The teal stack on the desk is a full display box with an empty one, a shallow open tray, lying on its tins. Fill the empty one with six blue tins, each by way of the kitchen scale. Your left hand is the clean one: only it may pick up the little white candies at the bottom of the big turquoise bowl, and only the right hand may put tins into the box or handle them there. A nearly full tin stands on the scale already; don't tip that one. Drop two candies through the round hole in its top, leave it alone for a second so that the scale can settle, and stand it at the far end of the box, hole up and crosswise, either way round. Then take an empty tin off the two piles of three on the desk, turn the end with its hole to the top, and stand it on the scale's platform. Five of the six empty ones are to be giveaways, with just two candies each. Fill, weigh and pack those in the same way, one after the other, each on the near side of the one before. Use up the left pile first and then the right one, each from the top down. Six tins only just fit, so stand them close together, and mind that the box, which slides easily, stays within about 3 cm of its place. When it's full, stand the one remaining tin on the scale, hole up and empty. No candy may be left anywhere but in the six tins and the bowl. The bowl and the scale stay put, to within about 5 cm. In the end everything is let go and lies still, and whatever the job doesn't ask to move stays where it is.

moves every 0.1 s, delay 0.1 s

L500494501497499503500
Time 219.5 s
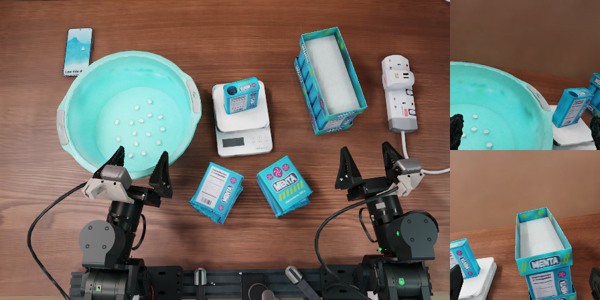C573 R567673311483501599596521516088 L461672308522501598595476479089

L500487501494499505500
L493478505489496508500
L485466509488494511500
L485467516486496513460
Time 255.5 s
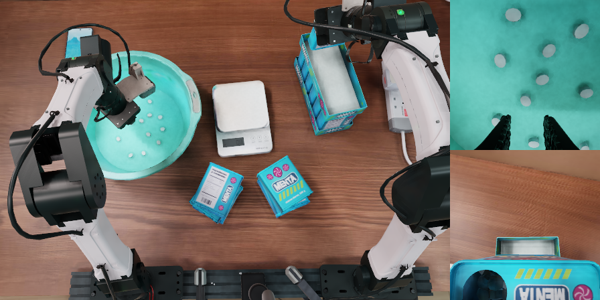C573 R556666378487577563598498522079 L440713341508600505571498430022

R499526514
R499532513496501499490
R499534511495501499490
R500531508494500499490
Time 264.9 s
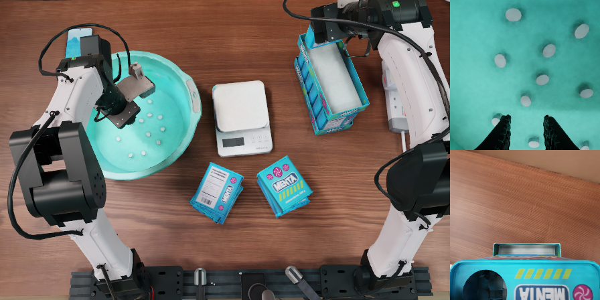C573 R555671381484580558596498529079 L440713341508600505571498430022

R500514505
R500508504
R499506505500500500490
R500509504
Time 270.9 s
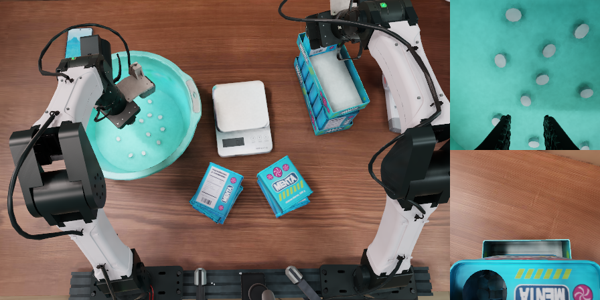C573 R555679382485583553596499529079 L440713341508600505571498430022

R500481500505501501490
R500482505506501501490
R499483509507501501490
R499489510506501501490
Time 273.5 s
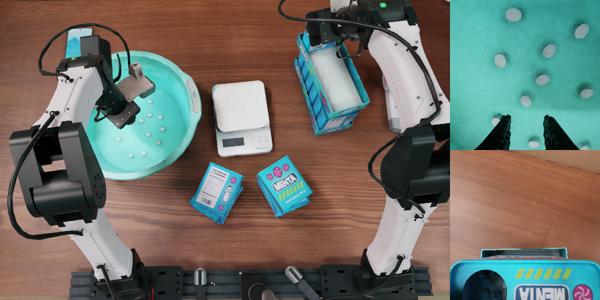C573 R555678385485581557596498528079 L440713341508600505571498430022

R500500503
R500503500
R500503500
R500503500
R500503500
R500503500
R500503500
R500502500
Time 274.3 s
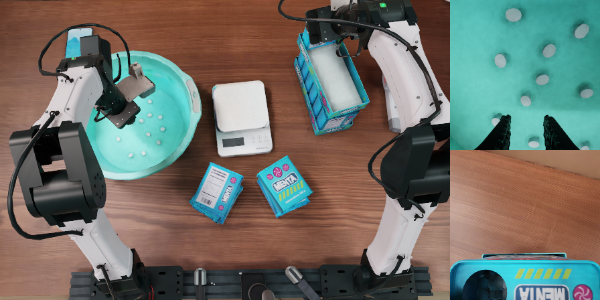C573 R554678386485580558596498528079 L440713341508600505571498430022

hold
hold
hold
hold
R500500500500499500514
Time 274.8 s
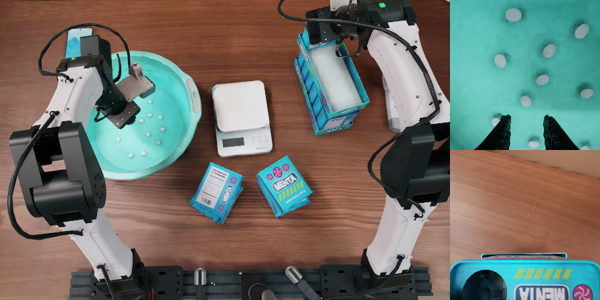C573 R554678386485580558596498528079 L440713341508600505571498430022

R500500500500499500510
R500500499500499500509
hold
hold
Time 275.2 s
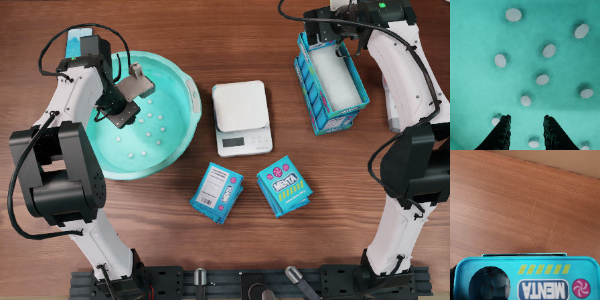C573 R554678386485580558596498528087 L440713341508600505571498430022

hold
R502487499499501501500
R504474500499503502500
R503464499498504504500
R502463497496504505500
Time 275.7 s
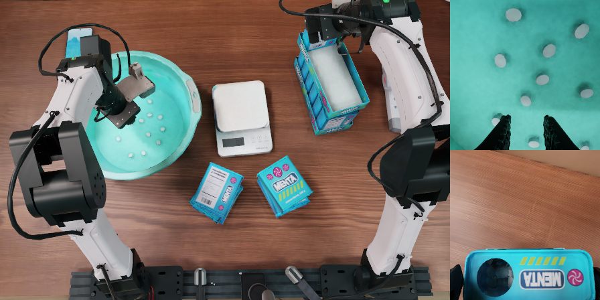C573 R555672384485581557596498528087 L440713341508600505571498430022

R491476487492503508500
R479486481490502510500
R473492477489502511500
R470496472489503511500
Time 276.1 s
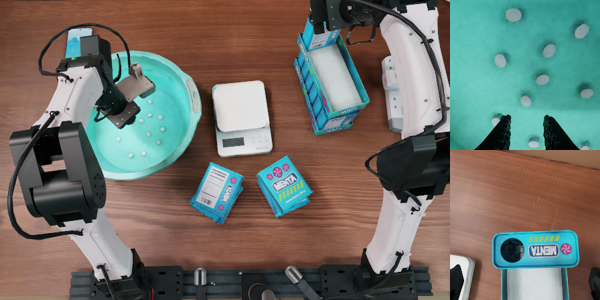C573 R553665378482585549597506524087 L440713341508600505571498430022

R468498466488503511500
R470498458486504510500
R477492463489504509500
R477485463492504509500
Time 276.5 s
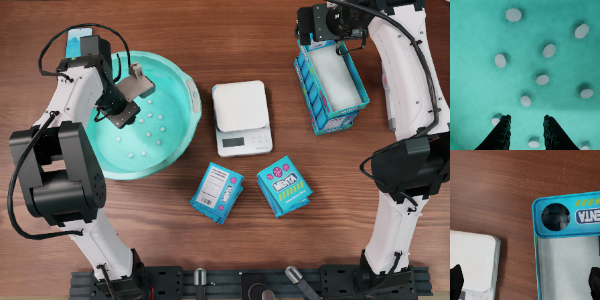C573 R545669369477590536597517520087 L440713341508600505571498430022

R475485459491505509500
R472490453488505508500
R470492453487506508500
R471494453487506507500
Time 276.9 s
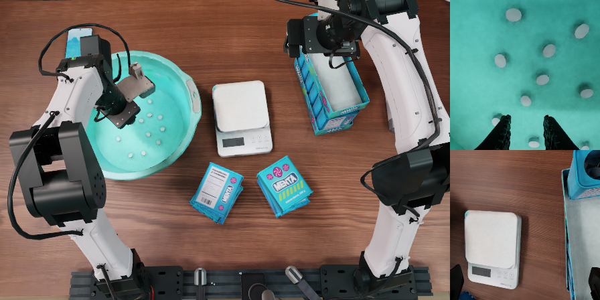C573 R538668358473593527596524514087 L440713341508600505571498430022

R472495453487507507500
R473496453487507506500
R473496452486508505500
R474497453486508504500
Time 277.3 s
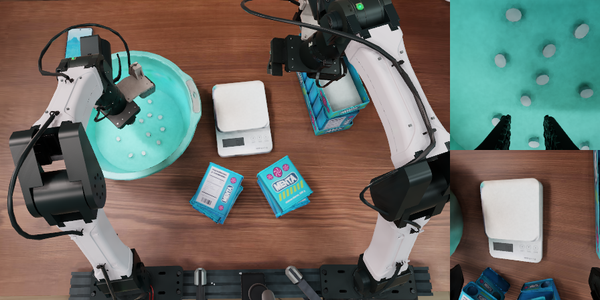C573 R530670345471595515596528505087 L440713341508600505571498430022

R474498453486508503500
R475498453486508503500
R476498454487509502500
R476499454487509501500
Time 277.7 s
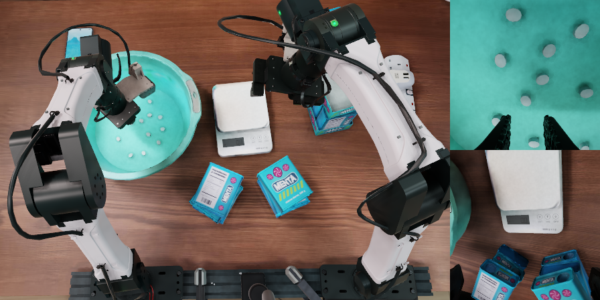C573 R522673333471596503596529496087 L440713341508600505571498430022

R477500453486509500500
R478501453486509500500
R479504455485510499500
R479506455485510497500
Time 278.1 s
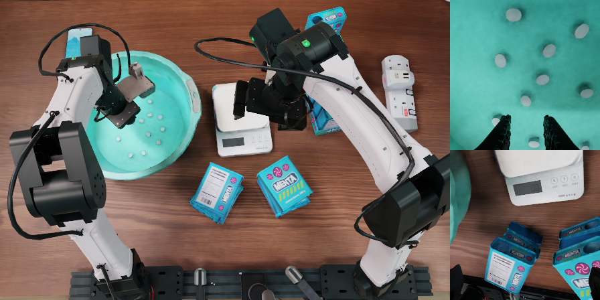C573 R513677319473596490596525485087 L440713341508600505571498430022

R478508455485510496500
R485504466488508497500
R487507467488508496500
R486511465486509494500
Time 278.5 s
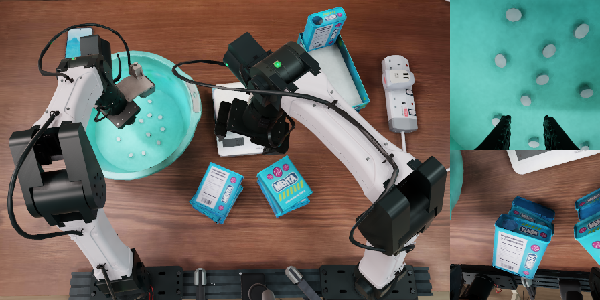C573 R507679311475595483595521478087 L440713341508600505571498430022

R481516458484509492500
R480520457483510491500
R483523461483510490500
R487521466484510490500
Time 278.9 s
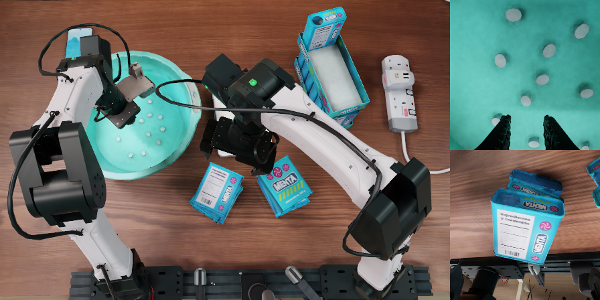C573 R501684300480594473595512470087 L440713341508600505571498430022

R491516474487509491500
R491514482489508493500
R492513488490507493500
R493510491491505495500
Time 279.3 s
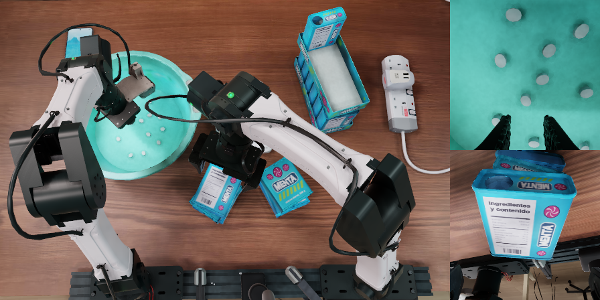C573 R498689295484592465593502463087 L440713341508600505571498430022

R493508493495503497500
R494505494497502500500
R494505495
R496508495
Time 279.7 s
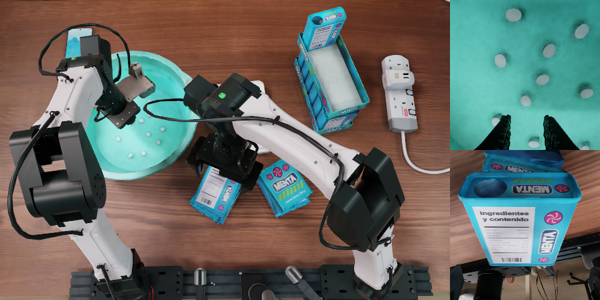C573 R496691295484592463592500461087 L440713341508600505571498430022

R497511494498501499500
R498513493
R500511492497501498500
R501508492497500498500
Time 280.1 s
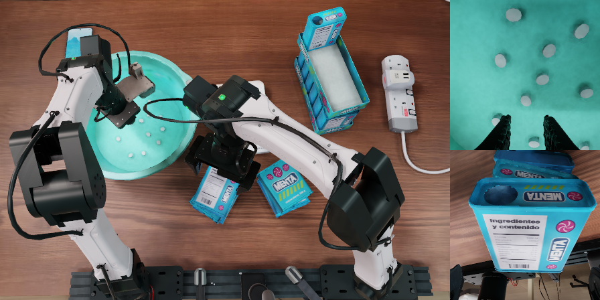C573 R496693296483592464592501460087 L440713341508600505571498430022

R501506492497500498500
R500504492497500498500
R500504492497500498500
R500504493497500498500
R500504493497500498500
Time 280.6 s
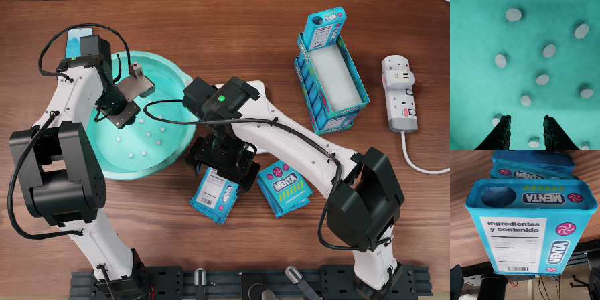C573 R496693295484592464592501461087 L440713341508600505571498430022

R501503495
R501502497
hold
hold
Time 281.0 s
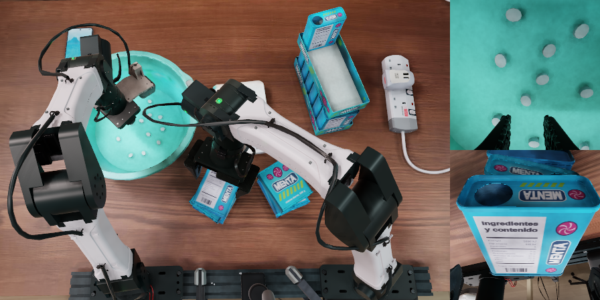C573 R495694294484591462592500460087 L440713341508600505571498430022

hold
R499509497
R499518494
R499523495
R500522497
R499516500
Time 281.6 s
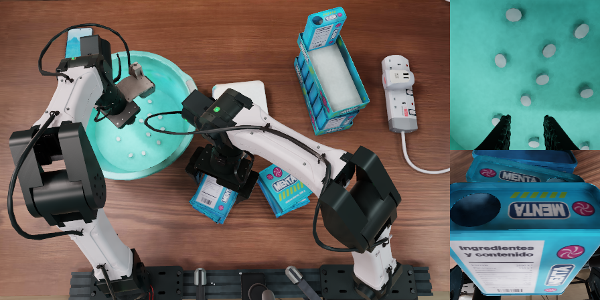C573 R496701292485591461592498461087 L440713341508600505571498430022

R500513501
R499507501
R499503501
R499500502501501501460
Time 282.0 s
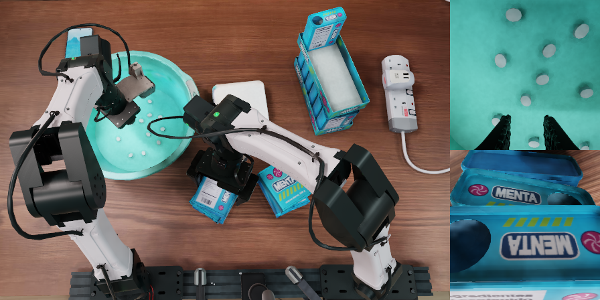C573 R496704292486591461592498461087 L440713341508600505571498430022

R499500502501501501460
R499500502501501501460
R499500501501500501460
R500500501501500501460
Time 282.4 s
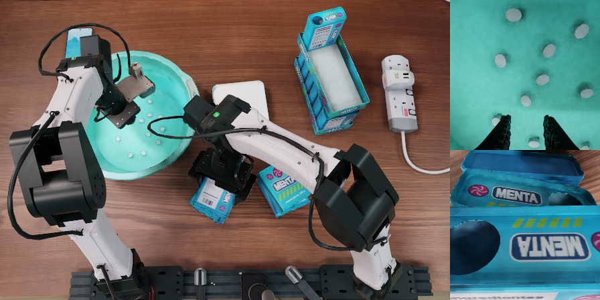C573 R496704292485591461592498460079 L440713341508600505571498430022

R502485511505500503490
R504471521509500504490
R506471520511497506490
R506473518514495508490
R507471519517492511490
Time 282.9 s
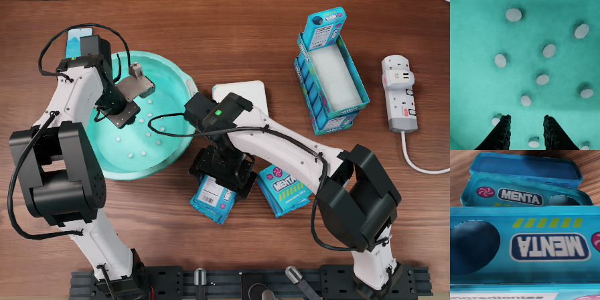C573 R496702294484592465592502461079 L440713341508600505571498430022

R508470519519490512490
R509471525521489512490
R511472529523489511490
R512474532524489510490
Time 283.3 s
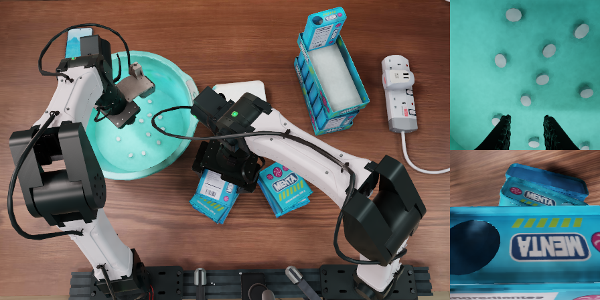C573 R496697299474594479594520472079 L440713341508600505571498430022

R514475532524488509490
R514476534525488508490
R514477535525488507490
R515478536526489506490
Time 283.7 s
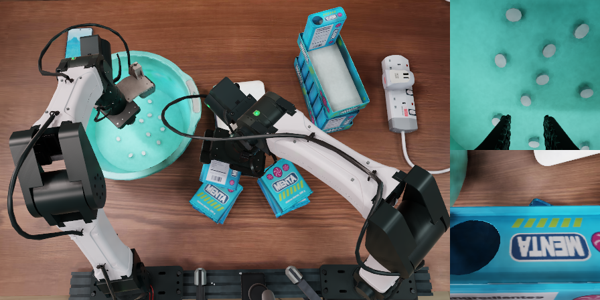C573 R498693308466594496593534488079 L440713341508600505571498430022

R515479536526489505490
R516479536526489504490
R516479536527490503490
R517480536527490502490
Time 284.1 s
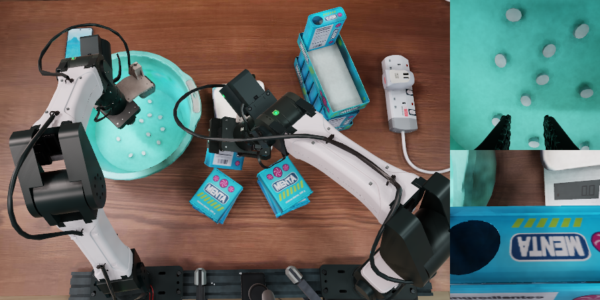C573 R500691319459590514591541506079 L440713341508600505571498430022

R517480536527491501490
R518481537527492500490
R518481537528493500490
R518482536528493498490
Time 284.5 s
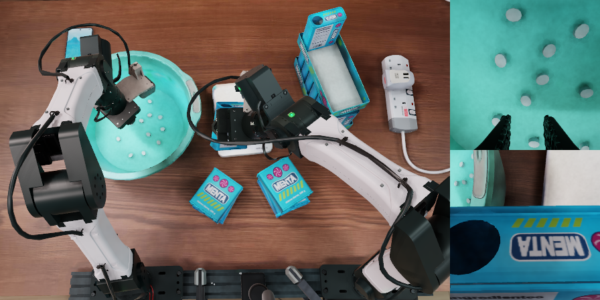C573 R503690329453582532588541523079 L440713341508600505571498430022

R518483535528494497490
R518490535526495495490
R519497535525496494490
R519498535525497493490
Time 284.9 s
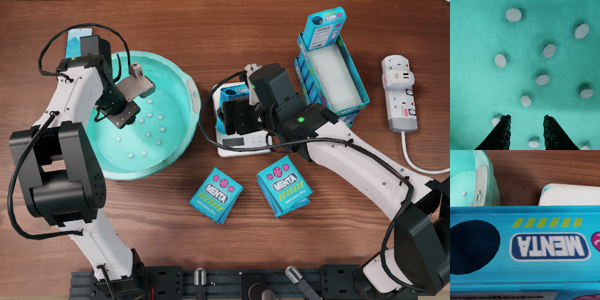C573 R505689340451571550586533538079 L440713341508600505571498430022

R519499534525497492490
R518504532524498491490
R518508531523500490490
R517513526522501489490
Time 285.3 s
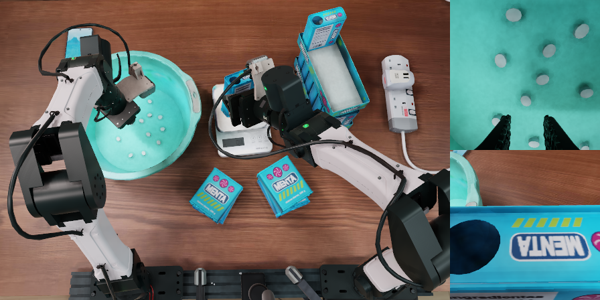C573 R507689349450556566585519549079 L440713341508600505571498430022

R517515524522502489490
R510514514517501491490
R505513507512500493490
R500507503509500495490
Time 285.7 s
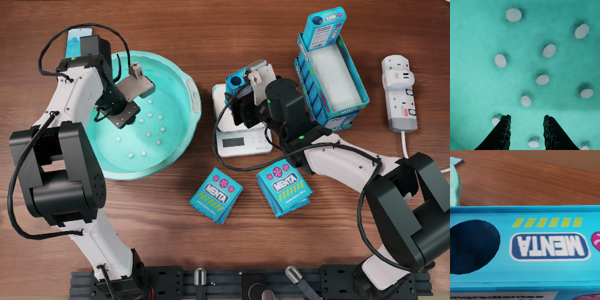C573 R508694353451545575585505552079 L440713341508600505571498430022

R497503502507500497490
R497501501505500497490
R499502502503500497490
R501503504503501498490
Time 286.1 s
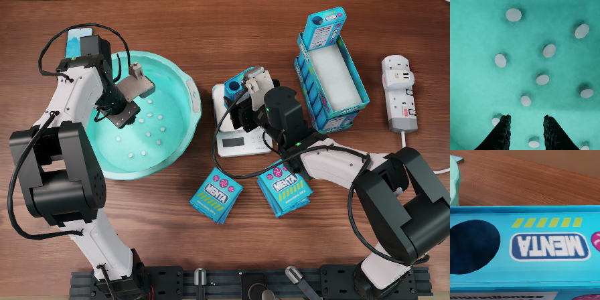C573 R507696353451543576584502554079 L440713341508600505571498430022

R502504504503501498490
R502506504502502498490
R502505504502502498490
R502502504502502498490
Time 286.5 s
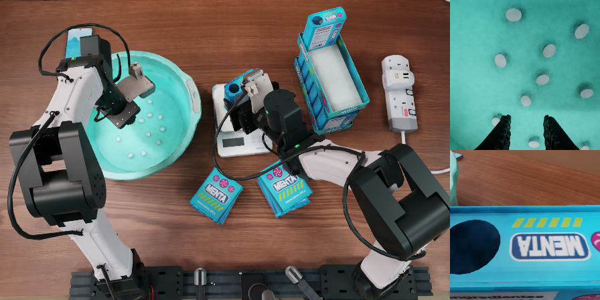C573 R507699353451542576584501554079 L440713341508600505571498430022

R501499504
R501497504
R501496504
R501496504
R501496504
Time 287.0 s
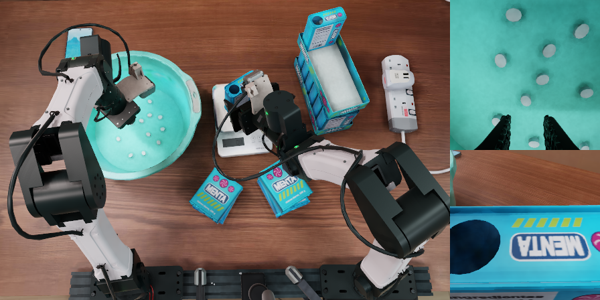C573 R507699353452542576585501553079 L440713341508600505571498430022

R501496504
R500496503
R499496503
R499496502
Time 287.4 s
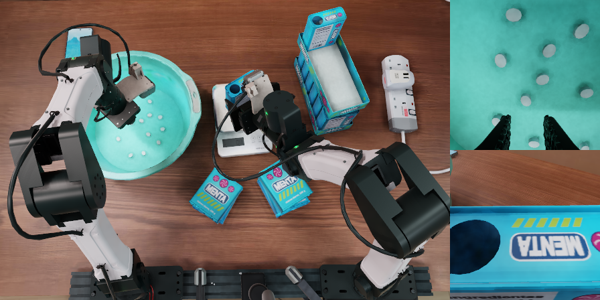C573 R508699353453542577585499552079 L440713341508600505571498430022

R498496502
R498496502
R498496502
R498496502
R499497502
hold
